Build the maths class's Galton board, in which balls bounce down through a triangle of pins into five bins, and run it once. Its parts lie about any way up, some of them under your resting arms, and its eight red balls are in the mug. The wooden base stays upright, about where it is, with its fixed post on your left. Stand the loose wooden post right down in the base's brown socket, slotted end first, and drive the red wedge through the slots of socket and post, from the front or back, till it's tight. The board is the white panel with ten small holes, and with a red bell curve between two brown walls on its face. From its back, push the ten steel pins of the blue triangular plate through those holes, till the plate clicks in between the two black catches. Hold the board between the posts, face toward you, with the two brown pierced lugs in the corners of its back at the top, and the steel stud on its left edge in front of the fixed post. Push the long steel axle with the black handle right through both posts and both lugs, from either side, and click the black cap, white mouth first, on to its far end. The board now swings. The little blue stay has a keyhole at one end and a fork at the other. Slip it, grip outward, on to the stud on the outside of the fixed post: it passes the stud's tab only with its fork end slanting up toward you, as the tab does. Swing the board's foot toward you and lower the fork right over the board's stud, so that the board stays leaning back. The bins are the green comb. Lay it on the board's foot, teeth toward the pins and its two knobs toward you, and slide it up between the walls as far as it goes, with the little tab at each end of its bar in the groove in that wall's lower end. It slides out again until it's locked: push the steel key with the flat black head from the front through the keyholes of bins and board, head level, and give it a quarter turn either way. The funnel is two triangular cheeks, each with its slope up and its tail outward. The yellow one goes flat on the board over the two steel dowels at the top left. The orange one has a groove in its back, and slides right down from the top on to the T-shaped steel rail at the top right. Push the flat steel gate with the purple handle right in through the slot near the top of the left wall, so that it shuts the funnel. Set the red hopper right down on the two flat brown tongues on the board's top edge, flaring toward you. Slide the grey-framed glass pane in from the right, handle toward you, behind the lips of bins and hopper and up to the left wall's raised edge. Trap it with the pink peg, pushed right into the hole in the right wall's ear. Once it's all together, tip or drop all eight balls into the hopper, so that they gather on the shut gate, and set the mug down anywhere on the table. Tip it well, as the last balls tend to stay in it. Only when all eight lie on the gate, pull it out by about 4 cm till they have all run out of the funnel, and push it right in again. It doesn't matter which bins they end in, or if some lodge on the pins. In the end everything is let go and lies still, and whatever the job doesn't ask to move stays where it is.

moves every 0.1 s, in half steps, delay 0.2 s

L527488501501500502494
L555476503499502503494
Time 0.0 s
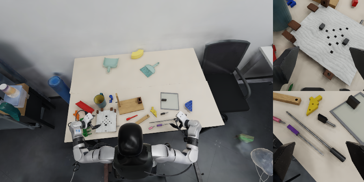C561 R562759331442568545564504577085e573728268 L425763332564564543560494421085e416733269

L571464504
L573460505501504502492
L575462504502502504493
L572466501
L575474500501502502493
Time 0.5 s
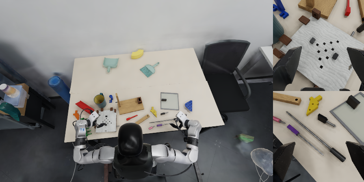C561 R562759331442568545564504577085e573728268 L439758333563565542559495420073e415732269

L578480496499502503493
L577488494497504504500e501500526
L578504487497504504493
L578516483496504502493
L576518482496502502500
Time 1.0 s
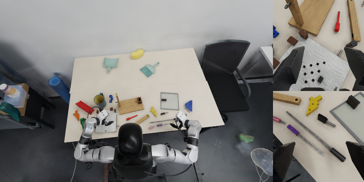C561 R562759331442568545564504577085e573728268 L455753333561567542558498419064e417734273

L573526481497502504494
L574534478495502504494
L569536478497504504500
L568538476498504505495
L567538477498504505495
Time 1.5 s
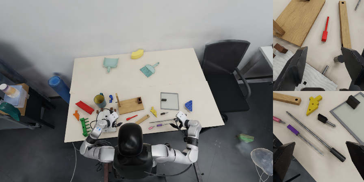C561 R562759331442568545564504577085e573728268 L471758330561567541558498418056e422740279

L564534481498504505500e533524522
L540524486e513506514
L540522481496504502495
L538518486498504501495
L539516488
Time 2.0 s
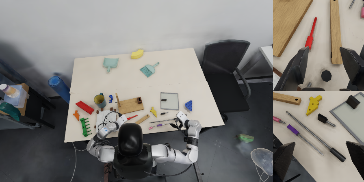C561 R562759331442568545564504577085e573728268 L482765327559570541557499418049e428746283

L530516488
L526512490e504498509
L522510494e496494511
L526506490
L526506490
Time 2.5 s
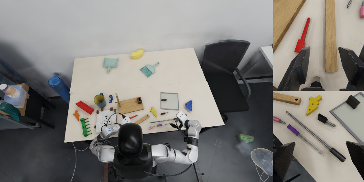C561 R562759331442568545564504577085e573728268 L487768325558571540557500418047e432748284

L525506492
L523504491e498494510
L514502496e494490510
L513500494
L513498494
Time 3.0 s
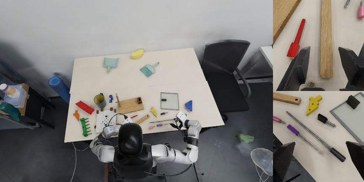C561 R562759331442568545564504577085e573728268 L490769325558571540557500418047e432748285

L509498496
L509498496
L507496497
L505498497
hold
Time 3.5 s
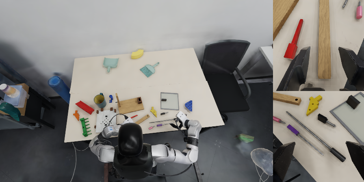C561 R562759331442568545564504577085e573728268 L491769324559570539556499417047e431747286

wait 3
L510510506501500502494
L518518514501500502494
L515522517
L510522515
L510518511
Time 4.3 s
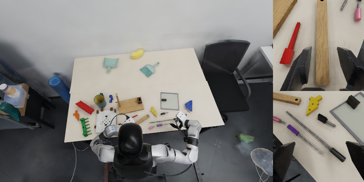C561 R562759331442568545564504577085e573728268 L494770325560570539555500417042e432747287

L510516511
L506512508e498494510
L506512508501498502495e498494510
L508512507501500502495
L510514506
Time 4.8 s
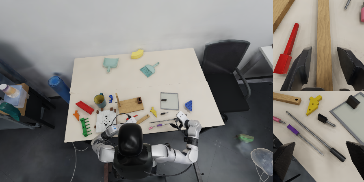C561 R562759331442568545564504577085e573728268 L496774327559570540555501417040e434747288

L508510507
L501506506501498502462
L500502504501498502462
L499500503500498500477
L497500504500500500477
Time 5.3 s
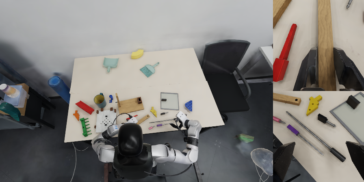C561 R562759331442568545564504577085e573728268 L498776328559571539555500417024e434747289

L497500504500500500477
L495500504
L497500504
L497500504
hold
